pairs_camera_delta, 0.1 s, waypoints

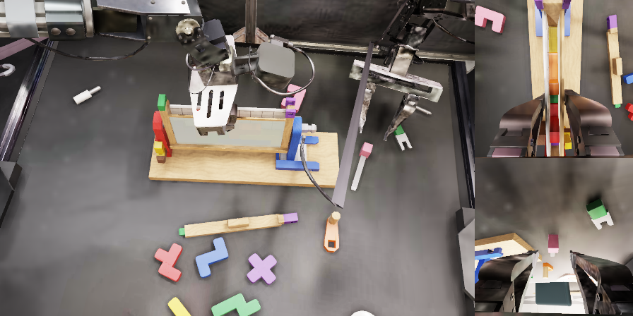R 246 -49 746, -22 87 44, 94 31 -16, 39. L -17 -63 657, 17 44 88, -6 90 -43, 19. Camera 699, -1 -43 -90

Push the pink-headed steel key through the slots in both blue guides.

R: position x=-5 y=+13 z=+8 rotation rx=+0.3 ry=-0.6 rz=+0.1 grip=-1 | L: position x=-4 y=+3 z=+9 rotation rx=-0.4 ry=-1.7 rz=+0.8 grip=-19
